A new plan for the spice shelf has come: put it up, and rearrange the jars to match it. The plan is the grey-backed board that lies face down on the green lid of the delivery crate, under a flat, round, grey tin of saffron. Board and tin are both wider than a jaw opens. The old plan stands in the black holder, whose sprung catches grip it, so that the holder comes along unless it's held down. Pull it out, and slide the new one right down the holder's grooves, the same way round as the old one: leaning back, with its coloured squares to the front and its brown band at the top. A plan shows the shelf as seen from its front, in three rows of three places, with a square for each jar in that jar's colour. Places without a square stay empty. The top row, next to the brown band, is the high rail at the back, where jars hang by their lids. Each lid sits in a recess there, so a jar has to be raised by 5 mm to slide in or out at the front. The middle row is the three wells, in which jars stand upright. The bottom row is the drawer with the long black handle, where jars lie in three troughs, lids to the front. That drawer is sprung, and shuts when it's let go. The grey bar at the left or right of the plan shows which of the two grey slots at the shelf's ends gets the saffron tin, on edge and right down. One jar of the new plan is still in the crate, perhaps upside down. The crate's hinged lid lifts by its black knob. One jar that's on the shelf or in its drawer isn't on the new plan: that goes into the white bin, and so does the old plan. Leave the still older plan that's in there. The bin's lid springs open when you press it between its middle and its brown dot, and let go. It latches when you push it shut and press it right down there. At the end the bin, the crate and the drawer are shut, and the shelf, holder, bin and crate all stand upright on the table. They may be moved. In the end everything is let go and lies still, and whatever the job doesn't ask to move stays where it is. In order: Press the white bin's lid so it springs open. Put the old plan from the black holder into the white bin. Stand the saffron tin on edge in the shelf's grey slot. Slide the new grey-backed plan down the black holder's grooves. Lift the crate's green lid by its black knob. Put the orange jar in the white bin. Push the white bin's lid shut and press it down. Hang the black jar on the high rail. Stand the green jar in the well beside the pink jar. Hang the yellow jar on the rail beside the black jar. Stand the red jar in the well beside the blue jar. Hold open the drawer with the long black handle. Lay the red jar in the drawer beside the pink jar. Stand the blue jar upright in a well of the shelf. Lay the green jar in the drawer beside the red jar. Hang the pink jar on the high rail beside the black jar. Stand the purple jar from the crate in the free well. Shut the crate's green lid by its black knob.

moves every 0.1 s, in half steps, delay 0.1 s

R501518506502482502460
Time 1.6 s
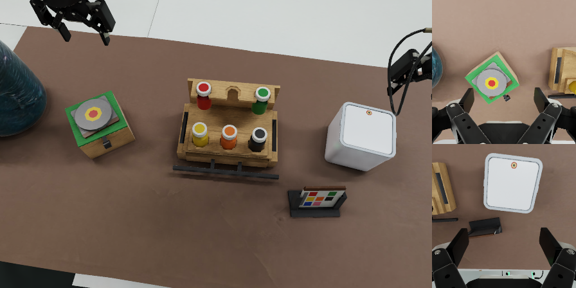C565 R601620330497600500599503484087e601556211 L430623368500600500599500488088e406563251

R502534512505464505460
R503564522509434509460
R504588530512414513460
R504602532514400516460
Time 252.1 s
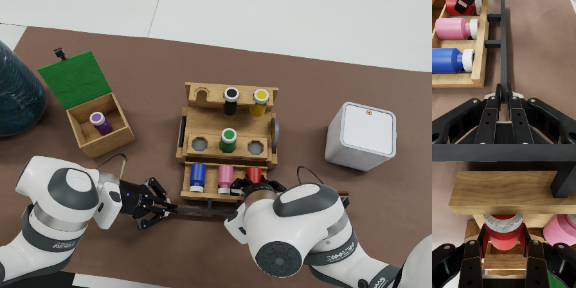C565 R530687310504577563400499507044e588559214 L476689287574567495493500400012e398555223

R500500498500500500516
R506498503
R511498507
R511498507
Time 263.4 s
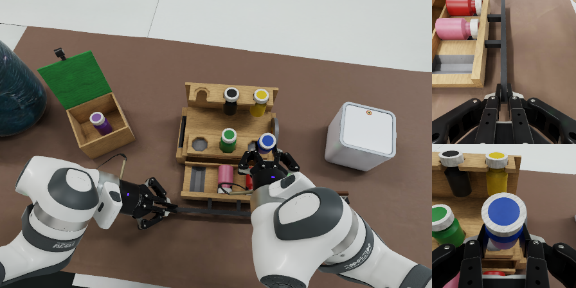C565 R534662323507546589600497493041e590556203 L476688287574567495493500400012e398555223

R476496533505500505490
R478492531507500505490
R479494527504498503490
R481500523
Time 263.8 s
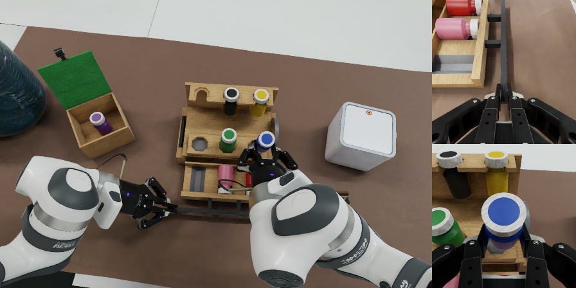C565 R533662325507545589600499493041e589556205 L476688287574567495493500400012e398555223

R486504516
R491506509
R496504503
hold
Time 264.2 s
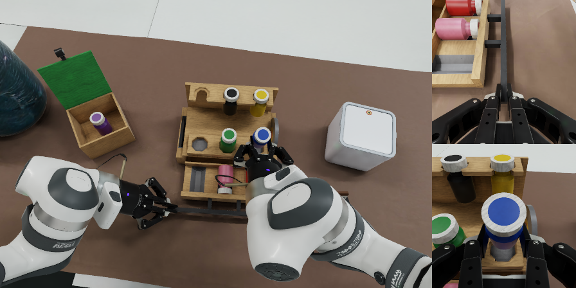C565 R531662328506545589600500493041e589557208 L476688287574567495493500400012e398555223

R501496496
R501494496
R501494496
R501494496
R501494496
R501494496
R501494496
R501494496
R501494496
R504494497
R504496497
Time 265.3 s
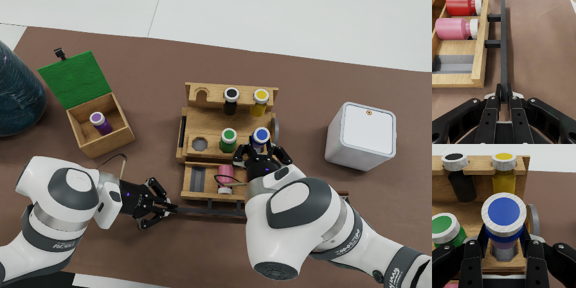C565 R531662328506545589600500494041e589557209 L476688287574567495493500400012e398555223

R504498497
R503500496
R503502496
R503502496
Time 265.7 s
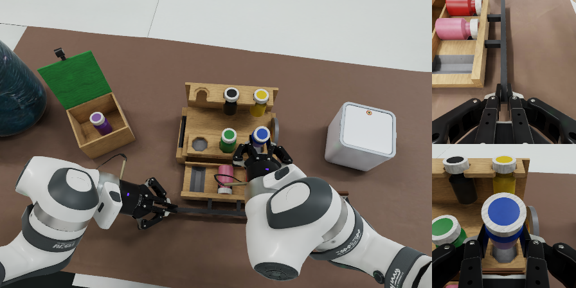C565 R531662328506544589600500494041e589557208 L476689287574567495493500400012e398555223

R503502496
R504502497
hold
hold
hold
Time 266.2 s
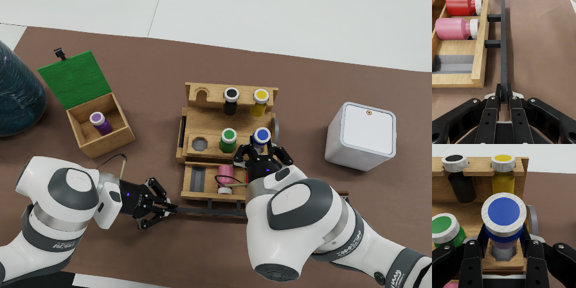C565 R531662328506544589600500494041e589557208 L476689287574567495493500400012e398555223

hold
R500506500
R498512500502500502490
R498518500
R498520502
R497524504
R495526505
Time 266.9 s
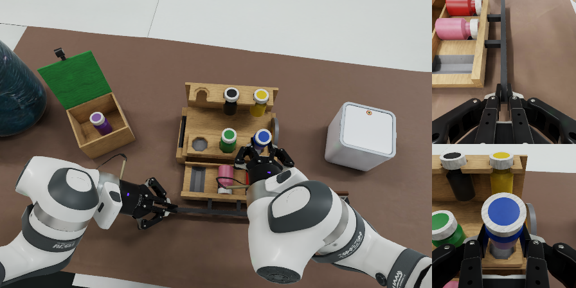C565 R532663327505544590600500494041e589557208 L476689287574567495493500400012e398555223

R493530505
R491532505
R488534504
R486534504
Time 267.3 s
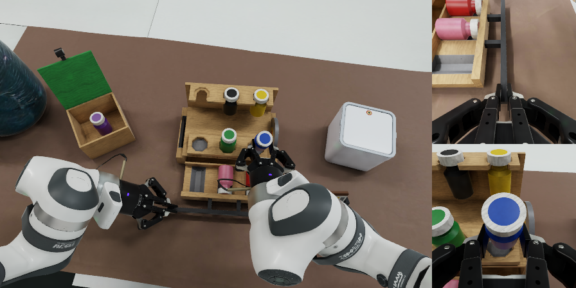C565 R533664326506543590600500494041e589557208 L476689287574567495493500400012e398555223

R486534502
R486532500
R486532498
R486532498
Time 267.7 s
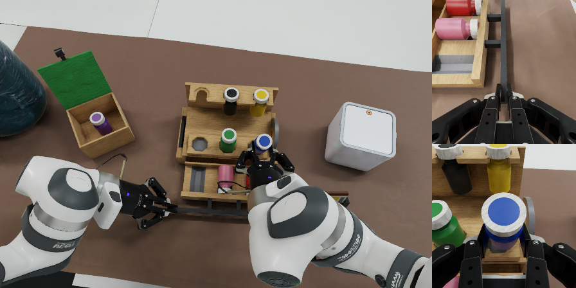C565 R533666326506543590600500494041e589557209 L476689287574567495493500400012e398555223

R484534500
R484534500498500500490
R482534504490500501490
R483534508480500503490
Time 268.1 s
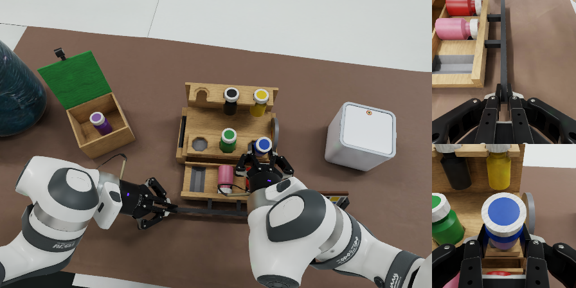C565 R533668324506544590600500494041e589557210 L476689287574567495493500400012e398555223

R483532512472500502490
R486532514464502503490
R486532516460502503490
R488532516462500503490
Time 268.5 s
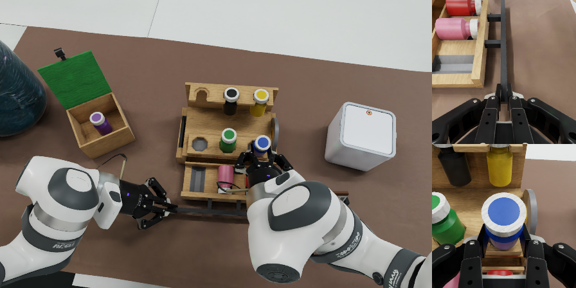C565 R532669325506551586600500493041e589557210 L476689287574567495493500400012e398555223

R488532518468500504490
R489530522474500503490
R488530520480500503490
R486530518484500502490
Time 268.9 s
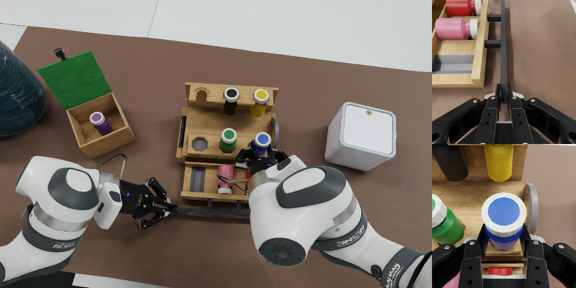C565 R532669326506561579600500493041e590557211 L476689287574567495493500400012e398555223

R486528518488500502490
R486528516488500502490
R488528516488500502490
R488528516488500502490
